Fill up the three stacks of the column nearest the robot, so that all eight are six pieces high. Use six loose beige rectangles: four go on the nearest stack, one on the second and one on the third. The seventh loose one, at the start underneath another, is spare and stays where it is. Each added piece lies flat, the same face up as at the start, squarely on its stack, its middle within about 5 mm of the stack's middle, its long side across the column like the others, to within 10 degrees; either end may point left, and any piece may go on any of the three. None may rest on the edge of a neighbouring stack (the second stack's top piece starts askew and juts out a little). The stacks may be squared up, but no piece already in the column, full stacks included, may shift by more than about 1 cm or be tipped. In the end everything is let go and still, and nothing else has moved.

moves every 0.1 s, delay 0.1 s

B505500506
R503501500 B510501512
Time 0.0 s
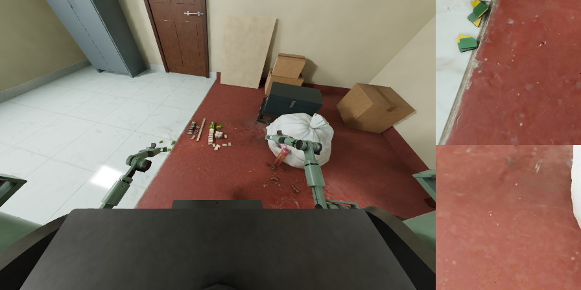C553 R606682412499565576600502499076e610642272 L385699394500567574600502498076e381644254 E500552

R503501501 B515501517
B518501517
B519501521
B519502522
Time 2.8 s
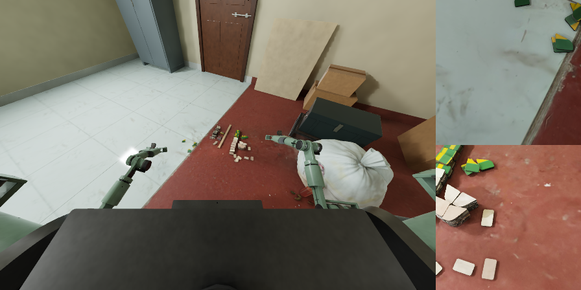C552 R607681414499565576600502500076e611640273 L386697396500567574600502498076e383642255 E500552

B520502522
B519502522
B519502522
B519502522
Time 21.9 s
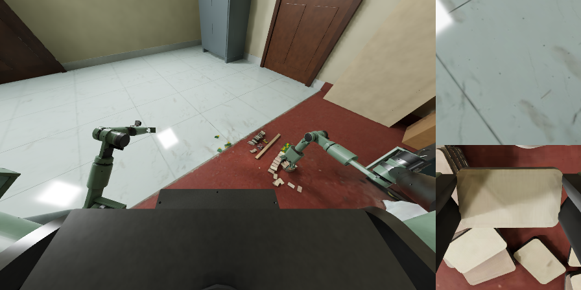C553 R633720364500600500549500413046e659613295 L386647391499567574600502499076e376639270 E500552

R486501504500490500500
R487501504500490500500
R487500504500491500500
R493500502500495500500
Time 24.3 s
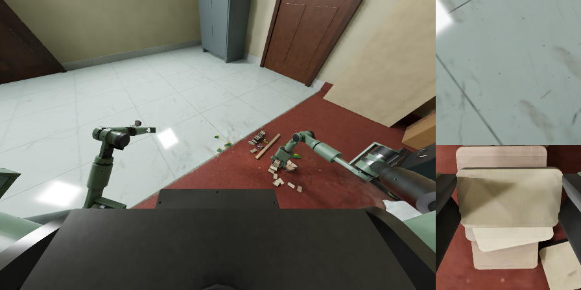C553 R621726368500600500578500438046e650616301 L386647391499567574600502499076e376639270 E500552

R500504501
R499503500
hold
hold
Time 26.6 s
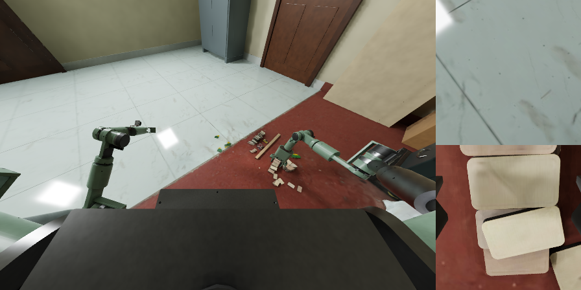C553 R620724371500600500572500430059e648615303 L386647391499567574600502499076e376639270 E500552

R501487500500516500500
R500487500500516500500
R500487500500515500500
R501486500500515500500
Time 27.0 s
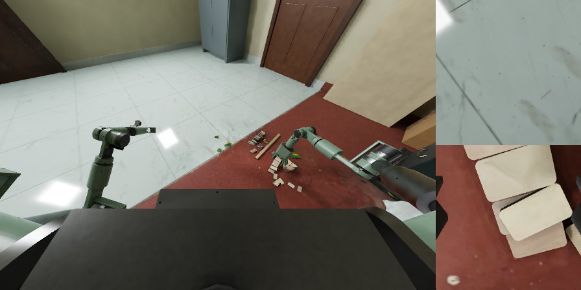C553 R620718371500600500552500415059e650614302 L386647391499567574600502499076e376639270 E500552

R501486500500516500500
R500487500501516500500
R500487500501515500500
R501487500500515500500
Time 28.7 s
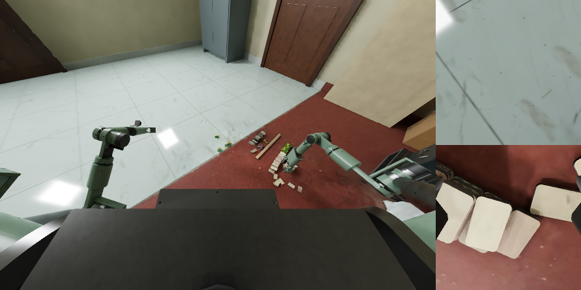C553 R634719349496600499477498403059e663617279 L386647391499567574600502499076e376639270 E500552

R553525430499522499500e526497432
R549517437500519498500e523492438
R540509452500515497500e516490454
R526505468499508498500e509493472
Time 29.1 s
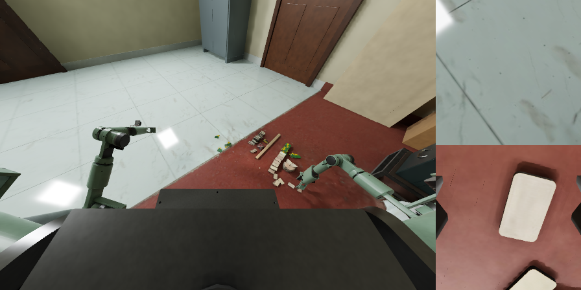C553 R654727323499600499450499414059e672616256 L386647391500567574600502498076e376639270 E500552

R510502487e503497490
R501501498
hold
hold
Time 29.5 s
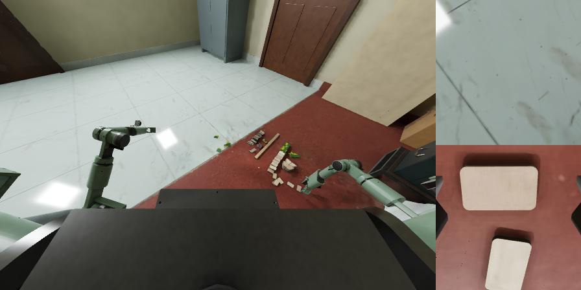C553 R656727321499600499448499415059e673615252 L386647391499567574600502499076e376639270 E500552

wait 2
R500505501
R500510502
R499512501
R499512501
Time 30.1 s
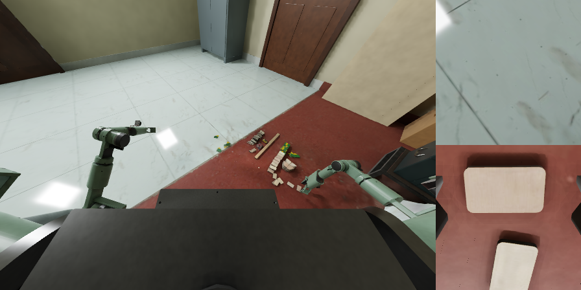C553 R657730322500600499448499415059e672616252 L386647391499567574600502499076e376639270 E500552

R499512502
R499512502
R499509501
R499507501
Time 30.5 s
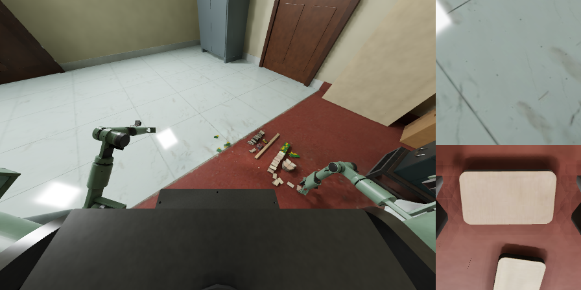C553 R657735322499600499448499415059e670618253 L386647391499567574600502498076e376639270 E500552

R499505501
R499503500
R500501500500500500482
R500500500500500500482
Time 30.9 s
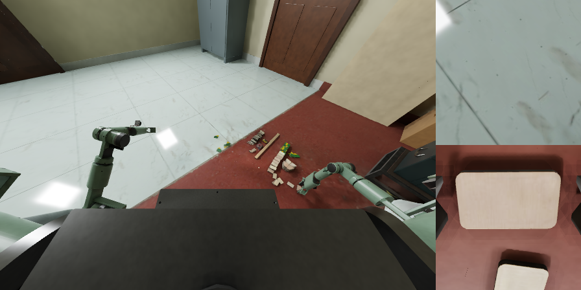C553 R656736322499600499448499415054e669619254 L386647391499567574600502498076e376639270 E500552

R500501500500500500487
R500501500500500500495
R500500500500500500495
R500501500500500500495
R500495500500500500505
R500488500
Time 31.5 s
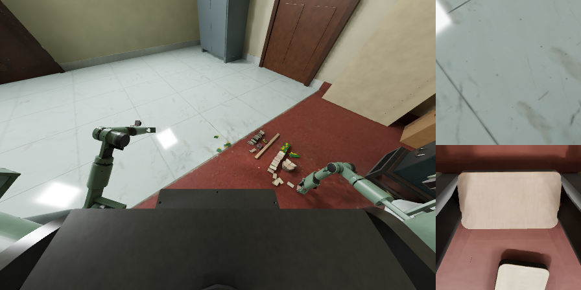C553 R656736322499600499448499415046e669618254 L386647391499567574600502498076e376639270 E500552

R500487500500492500500
R501487500500483500500
R501486500500481500500
R501486500500482500500
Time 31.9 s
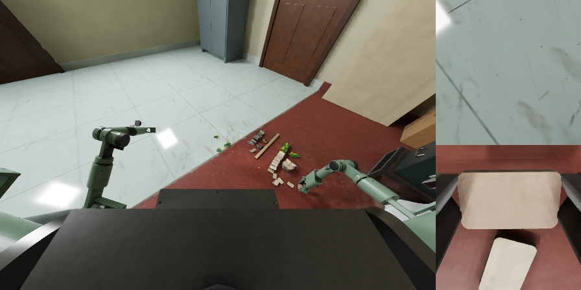C553 R656729323499600500466500406046e673615254 L386647391499567574600502498076e376639270 E500552

R501487500500482500500
R501487500500482500500
R500486500500482500500
R500486500500481500500
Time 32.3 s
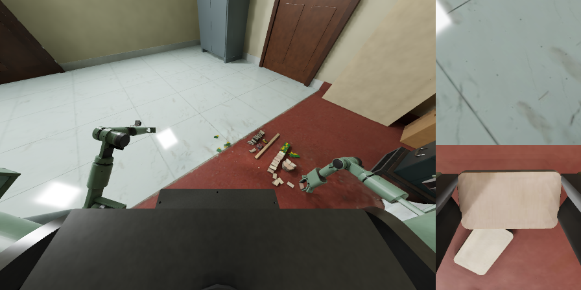C553 R656723323499600500494499400046e677610254 L386647391499567574600502498076e376639270 E500552

R501487500500481500500
R501487500500482500500
R501486500500482500500
R501486501500482500500
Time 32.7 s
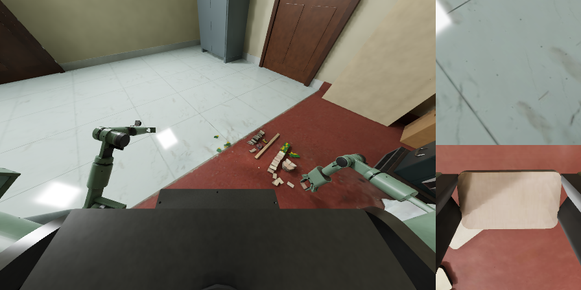C553 R656718322499600499524499403046e681605255 L386647391499567574600502498076e376639270 E500552

R501493501500490500500
hold
hold
hold
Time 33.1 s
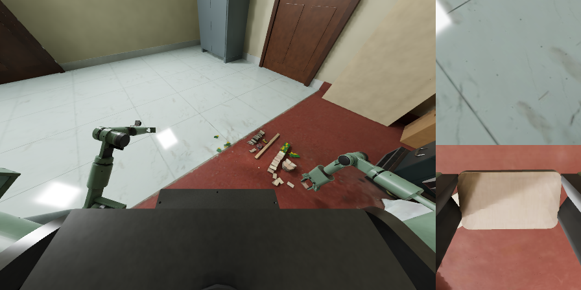C553 R656716322499600499533499405046e682604256 L386647391499567574600502498076e376639270 E500552

R497501503501499500500e498504501
R490505513502495499500e490513506
R481510525502490499500e479525514
R471512535502486500500e468534521
R461513540502483500500e459538526
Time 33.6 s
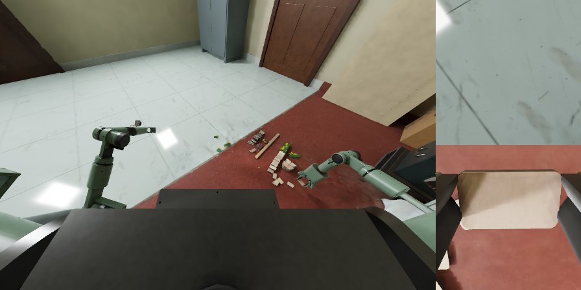C553 R649719332500600502546501411046e673612261 L386647391499567574600502499076e376639270 E500552

R452512542501481500500e452538531
R447510539500480500500e446535533
R444506535499480500500e444529533
R444503530498482500500e446522532
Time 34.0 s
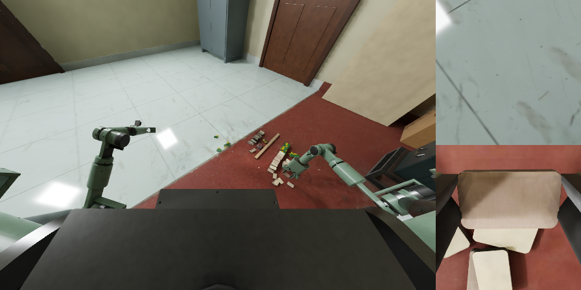C553 R628723348500600502571501430046e654626273 L386647391499567574600502499076e376639270 E500552

R450501522498484500500e453516526
R461499516499487500500e464510519
R475500508499493501500e478506511
R490500503e491502504
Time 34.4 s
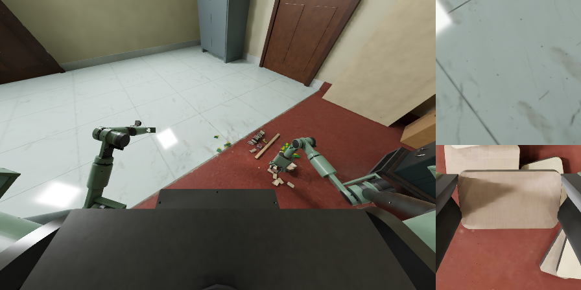C553 R611723356500600500583500444046e638632282 L386647391499567574600502499076e376639270 E500552

R498500501
R500501500
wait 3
R500502500
R500503501
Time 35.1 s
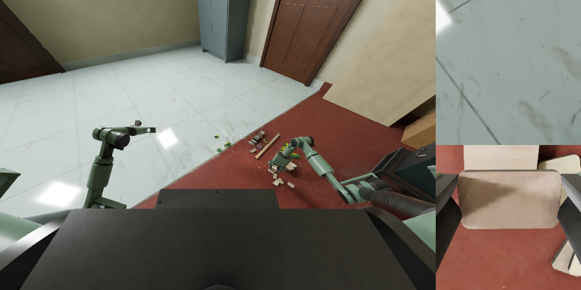C553 R611723356500600500583500444046e636632283 L386647391499567574600502499076e376639270 E500552

R500503502
R500504501
R499504501
R499503501
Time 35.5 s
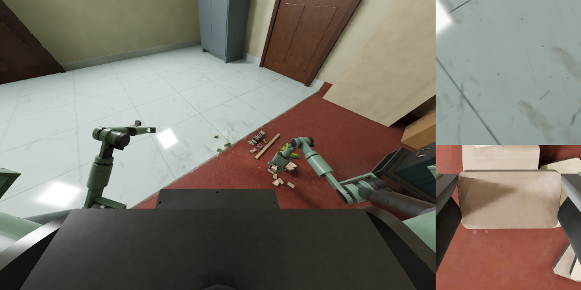C553 R611725356499600500583500444046e636632283 L386647391499567574600502499076e376639270 E500552

R500503500
R500504500
R500505501
R500504501
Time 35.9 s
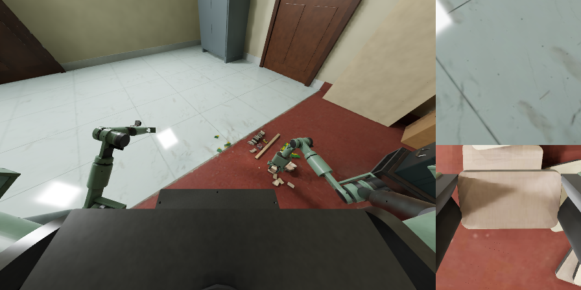C553 R611726356499600500583500444046e635632283 L386647391499567574600502499076e376639270 E500552

R500504501
R500503500
hold
hold
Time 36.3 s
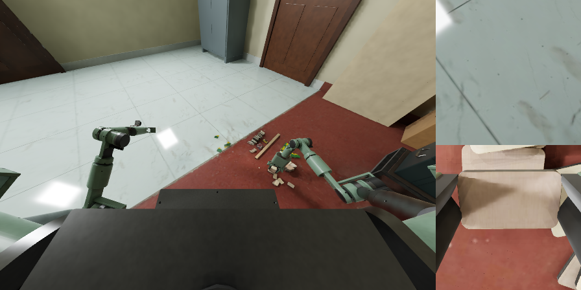C553 R611727357499600500583500444046e635632284 L386647391499567574600502499076e376639270 E500552

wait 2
R498505502
R497510503
R498511502
R500511501
R501508501
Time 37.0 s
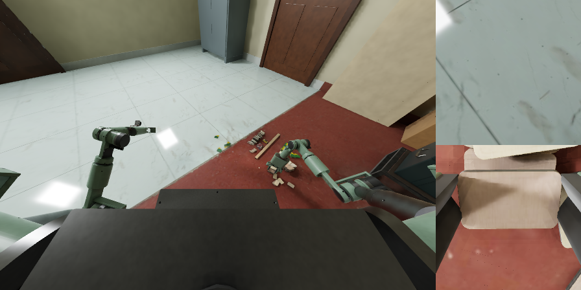C553 R611731357499600500583500444046e633632285 L386647391499567574600502499076e376639270 E500552

R501505501
R501503501
R501503501
R500502501
